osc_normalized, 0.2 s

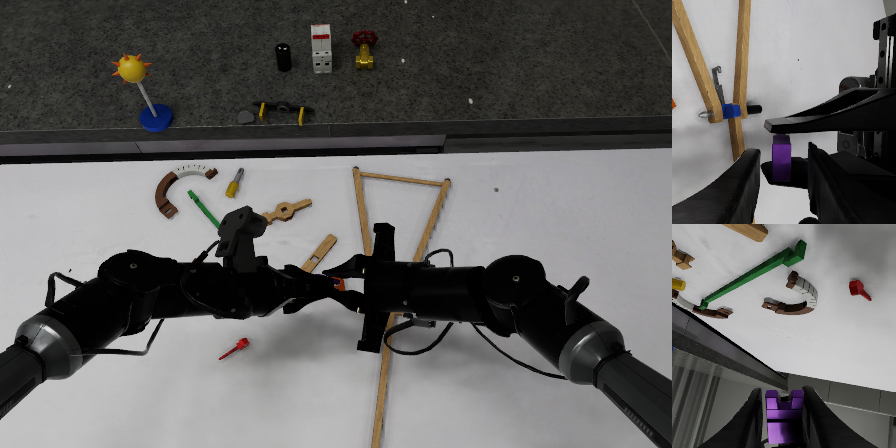R 304 -27 157, 28 77 -57, -96 20 -21, 18. L 297 -8 169, 21 -81 -54, -28 -58 76, 25. Camera 91 -23 710, 48 -2 -88, -5 -100 0

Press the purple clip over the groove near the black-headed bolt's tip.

[0.000, 0.000, 0.000, 0.000, 0.000, 0.000, 1.00, 0.000, 0.000, 0.000, -0.001, 0.000, 0.004, 0.58]
